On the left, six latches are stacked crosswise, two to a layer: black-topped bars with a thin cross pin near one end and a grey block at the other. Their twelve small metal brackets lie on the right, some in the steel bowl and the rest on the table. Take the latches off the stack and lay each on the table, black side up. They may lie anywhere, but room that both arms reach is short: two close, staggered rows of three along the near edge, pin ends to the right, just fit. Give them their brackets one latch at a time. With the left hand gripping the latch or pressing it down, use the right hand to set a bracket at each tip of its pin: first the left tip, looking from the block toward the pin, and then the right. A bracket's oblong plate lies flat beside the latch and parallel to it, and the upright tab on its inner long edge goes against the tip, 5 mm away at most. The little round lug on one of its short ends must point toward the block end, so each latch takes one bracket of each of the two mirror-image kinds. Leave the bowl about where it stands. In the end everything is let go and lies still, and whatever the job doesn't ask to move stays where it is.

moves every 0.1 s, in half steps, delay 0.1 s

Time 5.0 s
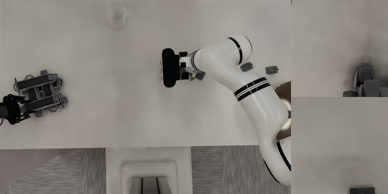C588 R533679279489599509492490599015e563582226 L410668244539591510471502596030e402579192

L500504498
L500504498
L500504498
L500504498
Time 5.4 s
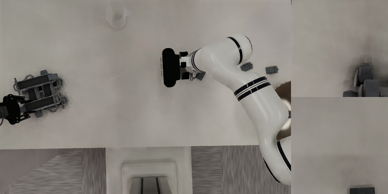C588 R533679279489599509492490599015e564582226 L410668244540591510471502596030e402579192

L500504498
L500504498
L500504498
R500492500 L500488498
R502482498 L500472498
R503470496500502500490 L527462493
R507464491 L555464489
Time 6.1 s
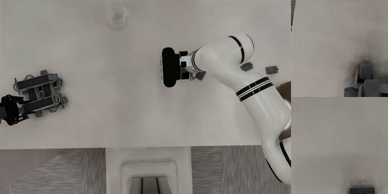C588 R533676279488599509493490599015e566583225 L412663244539592510470502595030e402580189

R508468481498520500490 L598484476500506500490
R509474471496538500490 L625500469498510502490
R505484461494556503490 L645510465500514502490
R503490459492570503490 L643512467500516504490
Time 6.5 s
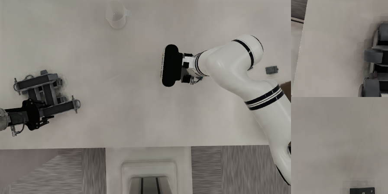C588 R534669274490599510521492598015e571586222 L435662239537593507475502597030e405586182

R501496456492574503490e511522475 L645512469500518504490
R497496456492574503490e509522477 L646508473502518504490
R501496456494572503490 L648508472502518504490
R499498456494574503490 L646508473502518504490
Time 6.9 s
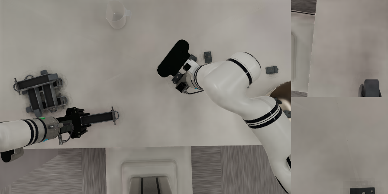C588 R534668266494599510571497571015e572591216 L464664232534594504485501599030e416594183

R494502452495574505490 L648508472502518504490
R495502454496574502490e492522471 L648506474502518504490
R494502452496570502490e497518474 L636512476502514502490
R499500456498564502490 L624520477502510502490e566510545
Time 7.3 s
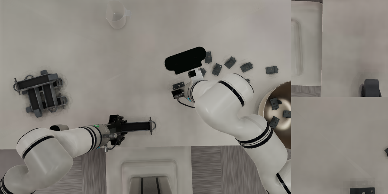C588 R534668257497599510598501522015e570596209 L493667227531595501496500600030e430600189

R500502452498540498490 L587532486e536500536
R496502446498518496490 L556538493502506498490
R494500432499508494490e509512477 L520538500
R497500420499502492490e515512476 L512530499e494492517
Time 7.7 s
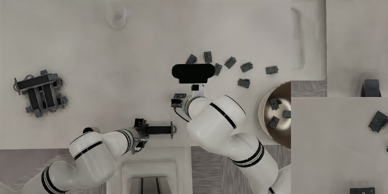C588 R533668245502599510600498501015e569600203 L505674224531595500498500600030e437601194

R504500411499500490490 L504524500e484488522
R505500405501502488490 L498516502
R496498414499500494490 L500510502
R496498430500502498490e510504487 L500508500
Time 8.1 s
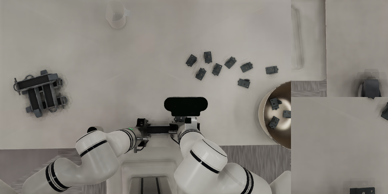C588 R533668225509599510600491502015e571603197 L506678224532595501498500600030e435600197

R499500454e517498506 L500506500e489488523
R505500475 L500506500e487484528
R503498492 L494506501
L494506501
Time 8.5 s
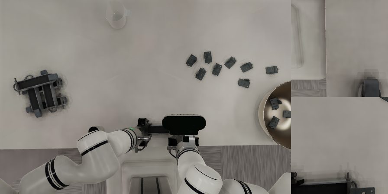C588 R533668220509599510600490502015e572603196 L507678224532595501498500600030e434599199

L494506501
L494506501
L494506501
L494506501
L494506501
L494506501
R494494515 L494506501
R489488529 L494506501
R476484555 L494506501
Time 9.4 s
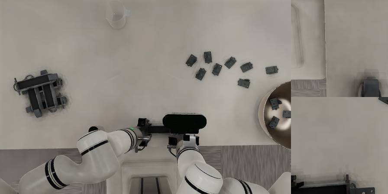C588 R532666225510599510600490500015e570601200 L507678224532595501498500600030e434598199

R467482574e471468574 L494506501
R469508558e487470562 L494506501
R485536540504496500490 L494506501
R498544516 L494506501
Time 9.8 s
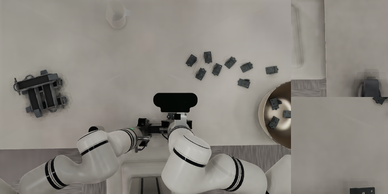C588 R528669235509599510600490501015e567598207 L507678224532595501498500600030e434598199

R499540506 L494506501
R500532500e510488519 L494506501
R500526498e511484527 L494506501
R506518499 L494506501
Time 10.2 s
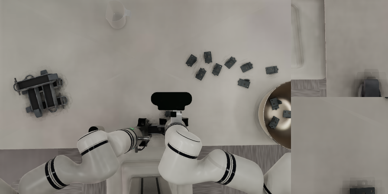C588 R527676235509599511600491501015e569597208 L507678224532595501498500600030e434598199

R503514492 L494506501
R501510488e506490515 L494506501
R499510490e507486521 L494506501
R504506500 L494506501
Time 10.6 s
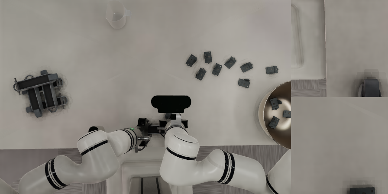C588 R527678233509599511600490501015e570596210 L507678224532595500498500600030e434598199

R502506500 L494506501
R502504500 L494506501
Re499492512 L494506501
Re499492512 L494506501
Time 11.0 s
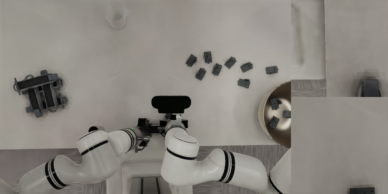C588 R528679233510599511600490501015e571595211 L507678224532595500498500600030e434598199

L494506501
L494506501
L494506501
L494506501
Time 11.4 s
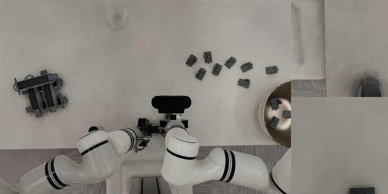C588 R528679233509599511600490501015e571595212 L507678224532595500498500600030e434598199

L494506501
R500500500500500498517 L494506501
R500500500500500500517 L494506501
R498498498500500500513 L494506501
Re503484522 L494506501
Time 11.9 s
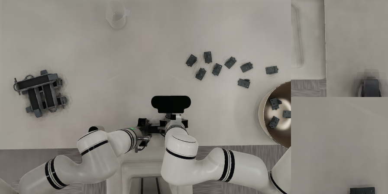C588 R528679233510599511599490501030e571594213 L507678224532595500498500600030e434598199

R498484498e501478528 L494506501
R498470504 L494506501
R510456503 L494506501
R523446507 L494506501
